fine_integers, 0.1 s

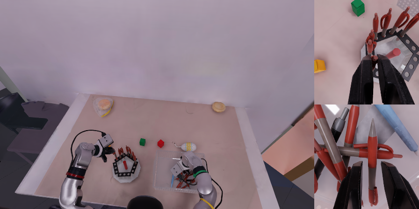R 350 -168 20, 2 5 -100, 80 60 4, 23. L 365 219 185, 43 -52 -74, -76 -65 1, 7. Camera -46 -31 991, 68 3 -73, 6 -100 1
35050,-16797,2005,-14065,-28008,-773,2293,36458,21876,18468,24282,-11175,9257,747

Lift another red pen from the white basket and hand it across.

35095,-16848,2102,-14015,-28046,-764,2214,36536,21861,18587,24186,-11220,9305,0
